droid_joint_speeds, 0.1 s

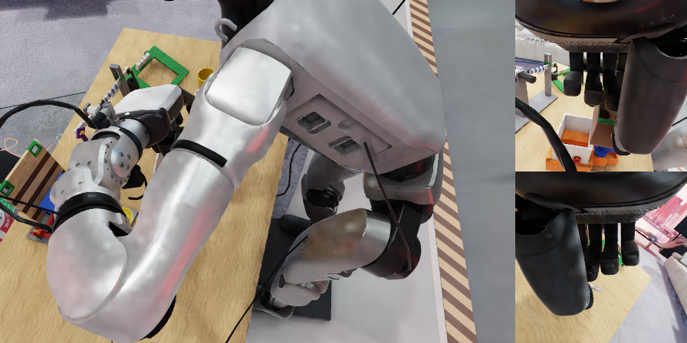R joints 39 -57 -13 -5 -76 16 -56, 84 -312 239, 22 -29 -93, 76 65 -2, 13, tips 5 98 210, -9 156 198, -14 79 131, -32 79 122, -51 87 115. L joints -64 92 -39 -32 13 -31 -9, 114 28 344, -61 -7 -79, -6 100 -4, 57, tips -52 -75 189, -71 -187 184, -50 -79 119, -66 -78 108, -83 -83 96. Camera -54 359 879, 8 -48 -87, -99 -17 0

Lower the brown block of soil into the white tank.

[0.00, 0.00, 0.00, 0.00, 0.00, 0.00, 0.00, 1.00, 0.000, 0.000, 0.000, 0.000, 0.000, 0.000, 0.000, 0.000, 0.000, 0.000, 0.000, 0.000, 0.000, 0.000, 0.000, -0.27, -0.41, -0.07, 0.53, -0.04, -0.24, -0.36, 0.92, 0.000, 0.000, 0.000, 0.000, 0.000, 0.000, 0.000, 0.000, 0.000, 0.000, 0.000, 0.000, 0.000, 0.000, 0.000]
